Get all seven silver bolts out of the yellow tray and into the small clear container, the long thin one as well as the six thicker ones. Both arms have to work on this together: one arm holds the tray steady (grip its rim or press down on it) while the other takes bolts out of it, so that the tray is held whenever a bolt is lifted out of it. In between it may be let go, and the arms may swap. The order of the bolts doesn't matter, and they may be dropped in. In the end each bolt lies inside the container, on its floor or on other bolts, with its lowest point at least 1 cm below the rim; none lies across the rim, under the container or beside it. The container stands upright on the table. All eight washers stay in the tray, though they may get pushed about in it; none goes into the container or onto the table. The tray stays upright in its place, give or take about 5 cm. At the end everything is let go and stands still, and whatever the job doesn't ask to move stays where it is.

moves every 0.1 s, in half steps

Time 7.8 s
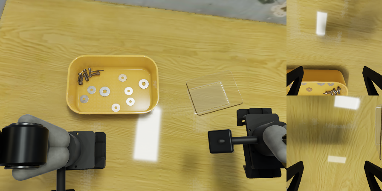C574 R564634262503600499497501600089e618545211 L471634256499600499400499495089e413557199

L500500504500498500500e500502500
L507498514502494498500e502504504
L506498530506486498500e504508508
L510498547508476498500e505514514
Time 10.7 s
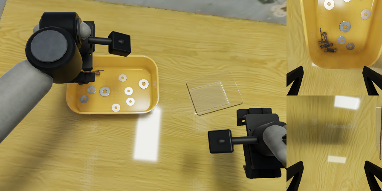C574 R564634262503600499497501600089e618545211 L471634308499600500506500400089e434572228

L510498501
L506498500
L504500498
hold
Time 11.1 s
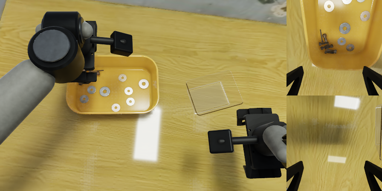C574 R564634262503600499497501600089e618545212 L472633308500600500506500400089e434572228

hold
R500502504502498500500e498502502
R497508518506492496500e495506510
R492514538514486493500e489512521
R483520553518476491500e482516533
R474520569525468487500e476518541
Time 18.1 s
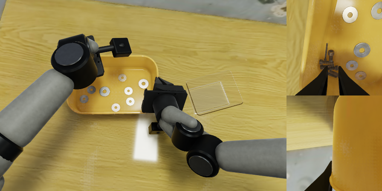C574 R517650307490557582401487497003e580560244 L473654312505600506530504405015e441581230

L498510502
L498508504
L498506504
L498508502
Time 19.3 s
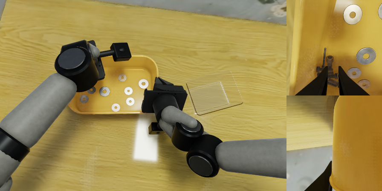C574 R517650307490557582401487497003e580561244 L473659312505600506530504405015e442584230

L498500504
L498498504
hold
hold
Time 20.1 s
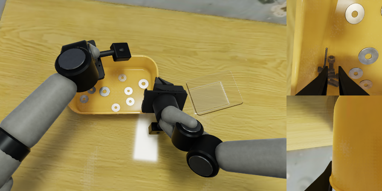C574 R517650307490557582401487497003e580561244 L473660313505600507529505404015e443584230

L500512500
L500508500
L500508500
L500508500
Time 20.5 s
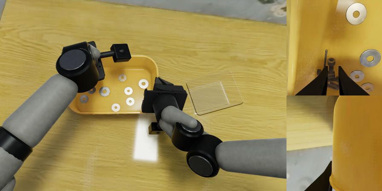C574 R517650307490557582401487497003e580561244 L473661313505600507529505404015e443585230

L500510500
L500510498
L500510500
L502510498
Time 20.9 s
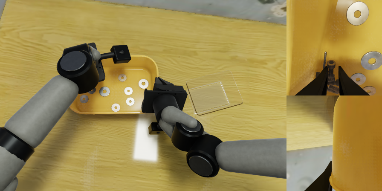C574 R517650307490557582401487497003e580561244 L473663313505600507529505404015e444586230

L502510498
L500508498
L500508496
L500510494
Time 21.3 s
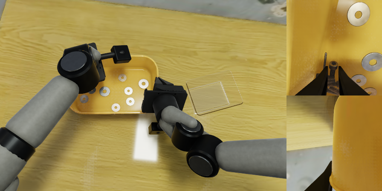C574 R517650307490557582401487497003e580561244 L473663313505600507529505405015e444586230

L500500500
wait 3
L500502498
L500504498
L500504498500500500485
L500504498500500500485
L500504496500500500491
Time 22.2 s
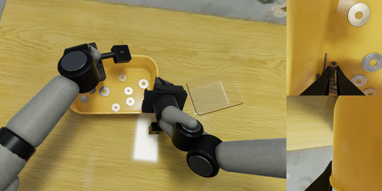C574 R517650307490557582401487497003e580561244 L473663313505600507529505405010e444586230

L500504498500500500491
L498504496500500500491
L500486496
L500468496
L496434498
L498410498
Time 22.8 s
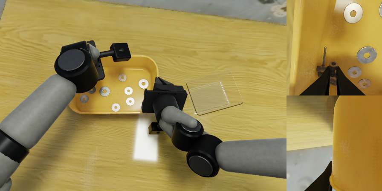C574 R517650307490557582401487497003e580561244 L473657313505600507529505405010e442583230

L498394504
L496398502
L498404496
L498404494
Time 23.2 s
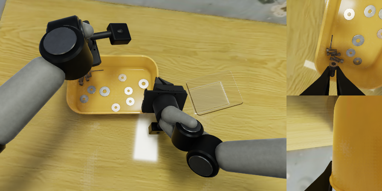C574 R517650307490557582401487497003e580561244 L473637313505600508529506405010e438573231

L498438496
L498476498
L500500492
L503502490
L503502490
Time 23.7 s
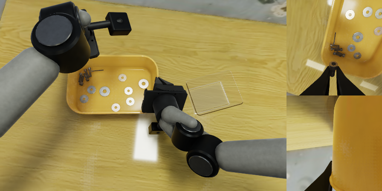C574 R517650307490557582401487497003e580561244 L473631314505599509529507405010e437569231

L503502490
L498500494
hold
hold
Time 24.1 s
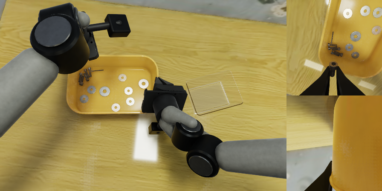C574 R517650307490557582401487497003e580561244 L472631313505600507529506405010e437569231

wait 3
L510502503500502500491e506502504
L530510508498510498491e517508511
L561520515496522496491e533514522
L593528521496534494491e552520533
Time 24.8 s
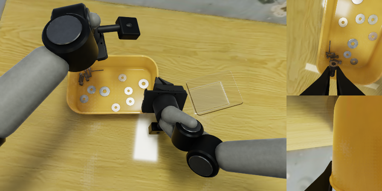C574 R517650307490557582401487497003e580561244 L480635314508600504520502402010e441571233

L621532518494542494491e568524538
L642530513492550492491e582524542
L658532502492556492491e594520541
L667530489492560494491e602516537
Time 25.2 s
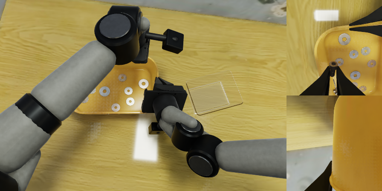C574 R517650307490557582401487497003e580561244 L507643315513599493484495401010e456575241

L670524475490562495491e609510532
L666514462492562496491e611502526
L655510452492560498491e605496517
L637504447494558500491e600492511
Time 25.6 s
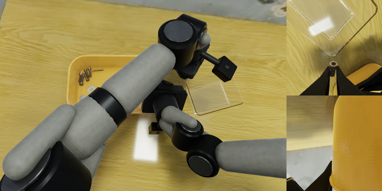C574 R517650307490557582401487497003e580561244 L538647306509598481444489418010e477576245

L619496448496552500491e588488505
L595496451496544500491e572488500
L568496463498532500491e554488499
L539498478500518500491e532492498
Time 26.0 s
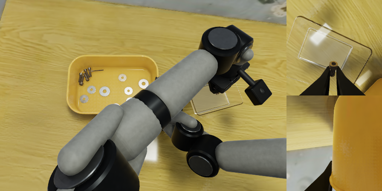C574 R517650307490557582401487497003e580561244 L555646297504597476424488436010e490574246

L514498493500508502491e514496499
hold
L500498504
L502498502
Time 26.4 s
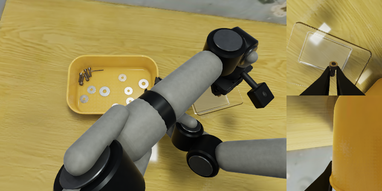C574 R517650307490557582401487497003e580561244 L555647297502597476423486438010e491574246

L502498502
hold
L502498502
hold
hold
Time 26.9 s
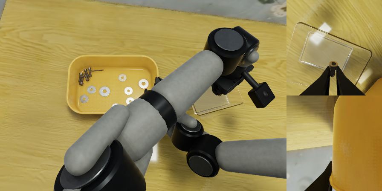C574 R517650307490557582401487497003e580561244 L556646297502597476423487438010e491574246

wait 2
L500492500500500500514
L500484500500500500510
L498490500500500500508
L498494502e498484502
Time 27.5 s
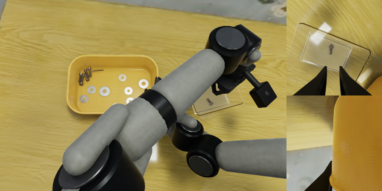C574 R517650307490557582401487497003e580561244 L556645297502597476422487439018e491573246

Le500486502
hold
hold
hold
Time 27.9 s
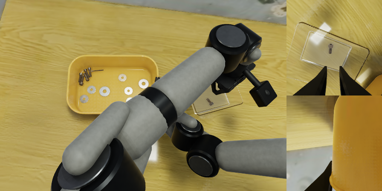C574 R517650307490557582401487497003e580561244 L556644297502597476422487438018e490572246

L496502504502496498500e492502500
L477502519502486496500e476506501
L448506537504472496500e452512502
L419508554508460494500e428518498
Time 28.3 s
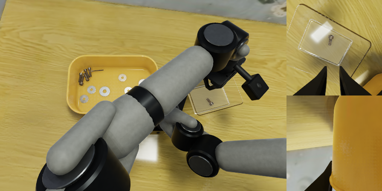C574 R517650307490557582401487497003e580561244 L550644302507598480431491429018e484573246

L393506565512450495500e408520495
L364506565512442495500e395520487
L343500560514438497500e385516478
L329492551516438499500e381508470
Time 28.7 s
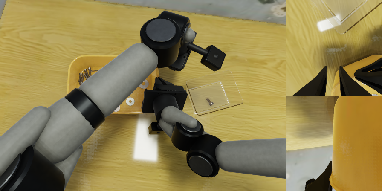C574 R517650307490557582401487497003e580561244 L523643315515599496464502407018e464576243

L322486537518440501500e386500460
L321480523518442505500e392492454
L329476507516448507500e404488453
L350472496514454509500e418484452
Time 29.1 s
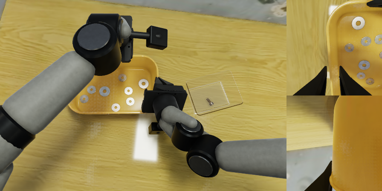C574 R517650307490557582401487497003e580561244 L490638319510598514502514401018e444574235

L374474488512462509500e434482457
L409480485510474507500e452484465
L442488489506484504500e471490478
L476496495502492500500e489498489
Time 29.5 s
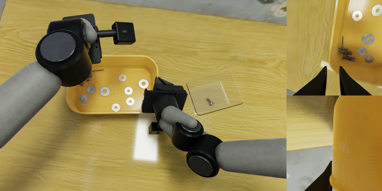C574 R517650307490557582401487497003e580561244 L474634317502598521517521404018e435571229

L496500498
hold
hold
hold
L498514500500500500492
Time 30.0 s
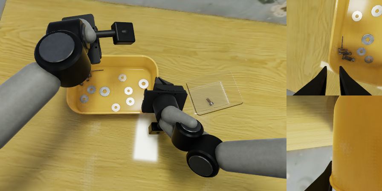C574 R517650307490557582401487497003e580561244 L474634317503598522518521404017e435572228

L498524500500500500492
L500532500500500500495
L502534500
L504532500
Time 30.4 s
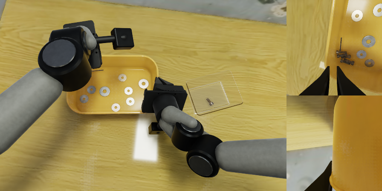C574 R517650307490557582401487497003e580561244 L474639316503598521518521404010e435574228

L504532502
L502532502
L502522502
L504520502
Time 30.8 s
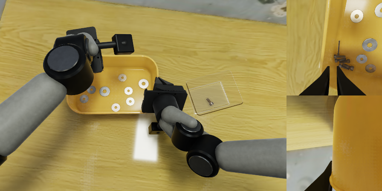C574 R517650307490557582401487497003e580561244 L474645316503598521518520404010e436577228

L502522504
L502526502
L500524502
L502520504
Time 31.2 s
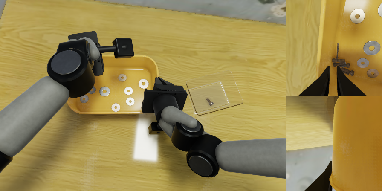C574 R517650307490557582401487497003e580561244 L474649316503598521518520404010e437579228

L502518504
L502516504
L502514504
L502514504
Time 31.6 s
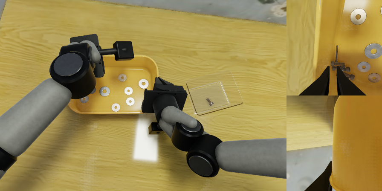C574 R517650307490557582401487497003e580561244 L474652316503598521518520404010e438581228

L502512504
L502512504
L500510504
L500508504
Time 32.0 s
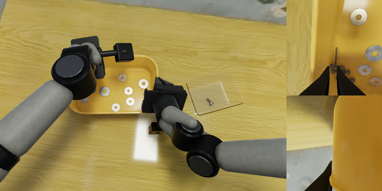C574 R517650307490557582401487497003e580561244 L474655316503598521518520404010e439582228

L500506504
L502506504
L502508504
L502510504
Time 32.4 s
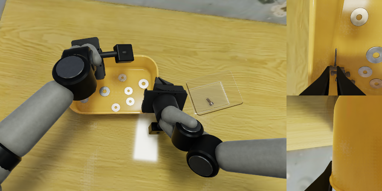C574 R517650307490557582401487497003e580561244 L474656316503598521518520404010e439583228

L502510504
L502508504
L502508504
L500510504
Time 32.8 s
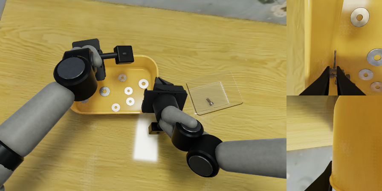C574 R517650307490557582401487497003e580561244 L474658316503598521518520404010e440584228

L500510504
L502506502
hold
L502498504
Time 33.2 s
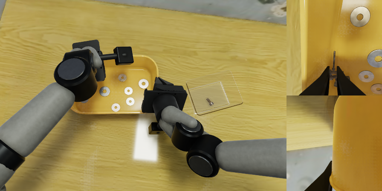C574 R517650307490557582401487497003e580561244 L474659316503598521518520404010e440584228

L502500504
L502500504
hold
hold
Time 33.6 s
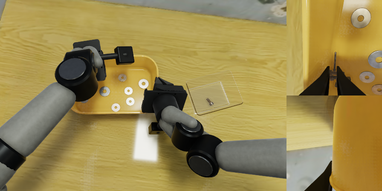C574 R517650307490557582401487497003e580561244 L474659317503598522518521404010e440585228

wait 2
L500504500
L500506500
L498510500
L500508502
L500506500
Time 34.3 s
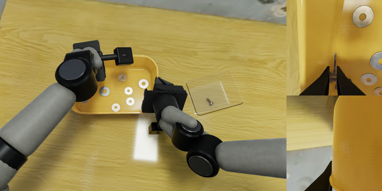C574 R517650307490557582401487497003e580561244 L474660317503598522518521404010e441585228

L500506500
L500508500
L500510500
L502510500
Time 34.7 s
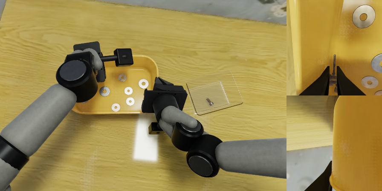C574 R517650307490557582401487497003e580561244 L474662317503598522518521404010e441586228

L502508500
L500508498
L500508498
L500506498
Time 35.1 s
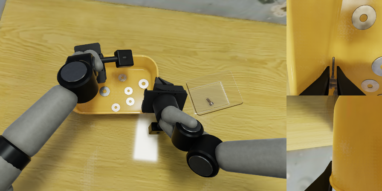C574 R517650307490557582401487497003e580561244 L474663317503598522518521404010e442587228

L500500500
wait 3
L500502500
L500504498
L500504498500500500490
L500504498500500500490
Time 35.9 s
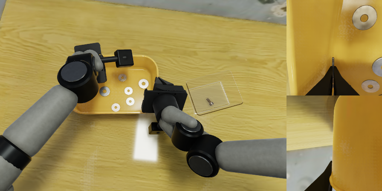C574 R517650307490557582401487497003e580561244 L474663317503598522518521404001e441587228

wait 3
L500486498
L500466498
L498434498
L496408496
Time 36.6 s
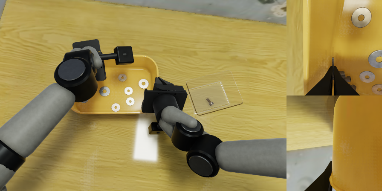C574 R517650307490557582401487497003e580561244 L474656317503597522518522404001e439584228

L496398498
L494402498
L496406494
L496404492
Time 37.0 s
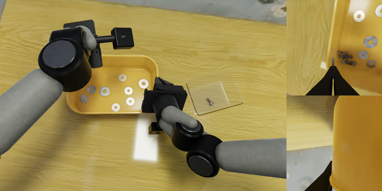C574 R517650307490557582401487497003e580561244 L474636317503597523518522404001e435574228

L498440494
L498478496
L501502490
L501504490
L501504490
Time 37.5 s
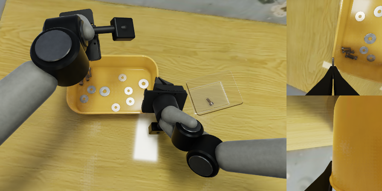C574 R517650307490557582401487497003e580561244 L474630318503597524518523404001e434570228

L501504490
L498502492
L498500496
hold
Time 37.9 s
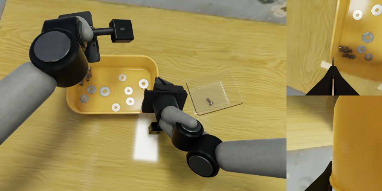C574 R517650307490557582401487497003e580561244 L473631317503597523518522404001e434570228

hold
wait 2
L510502501498502498499e506502504
L532512506494506496499e517506515
L566526509490514491499e537512528
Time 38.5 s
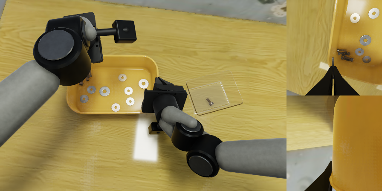C574 R517650307490557582401487497003e580561244 L477633317505598519517518403001e436571230

L604534509485522487499e558516541
L634534507481528485499e576516550
L656530500479532485499e593512553
L673526489477536485499e606506551
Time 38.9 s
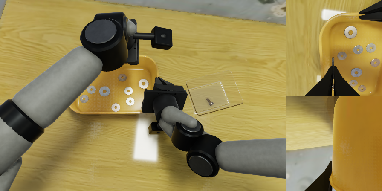C574 R517650307490557582401487497003e580561244 L502642316516599501499502400001e451574238

L682518475477540485499e614500546
L680508463479542485499e618492538
L673500453481542487499e617486528
L655494446482538491499e613480520
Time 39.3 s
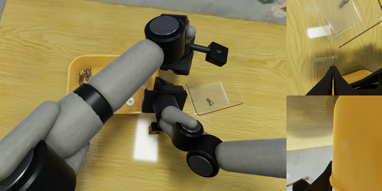C574 R517650307490557582401487497003e580561244 L535646308522595479471486405001e473573245

L635488445484536493499e604478511
L611484450488530495499e588478505
L580484460492522498499e566480499
L547488474496514498499e540486498
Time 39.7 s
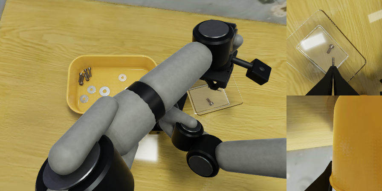C574 R517650307490557582401487497003e580561244 L554644298520592467454480414001e488569247

L520494491498506498499e518494499
hold
hold
L502496504
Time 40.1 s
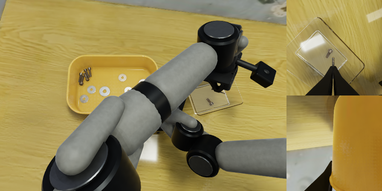C574 R517650307490557582401487497003e580561244 L555644297520592466452479415001e490569247

L502496504
L502498504
hold
hold
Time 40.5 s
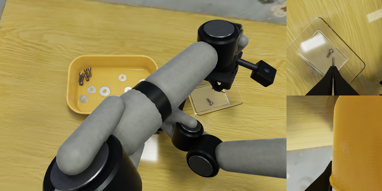C574 R517650307490557582401487497003e580561244 L556643297520592466452479415001e490568247

hold
hold
L500492500500500500521
L500484500500500500521
L496488502500500502515
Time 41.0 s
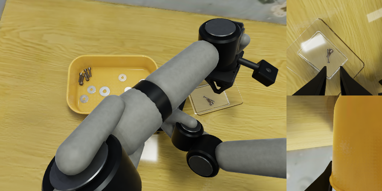C574 R517650307490557582401487497003e580561244 L556642297520592466452479415020e490568247

L496494502
hold
hold
hold
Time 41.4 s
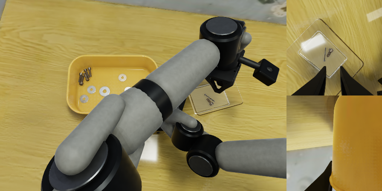C574 R517650307490557582401487497003e580561244 L556641298519592466452479415021e489568247

hold
L494500504502500500500e492502500
L479504513506504498500e480504501
L457508528512508497500e466508502
L432514543516512497500e450510501
